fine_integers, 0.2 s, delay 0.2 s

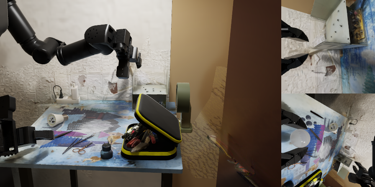R 228 -59 41, 31 84 -45, 93 -17 32, 55. L 530 361 199, 17 80 -57, -98 21 0, 38. Camera 543 -989 515, 1 95 -32, 100 -2 0
22765,-5939,4130,-16612,-16804,-13170,5512,53014,36066,19935,-14402,17753,7505,3777

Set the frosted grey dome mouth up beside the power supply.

27797,501,6033,-12401,-23497,-15381,4854,53012,36060,19939,-14420,17748,7499,3810
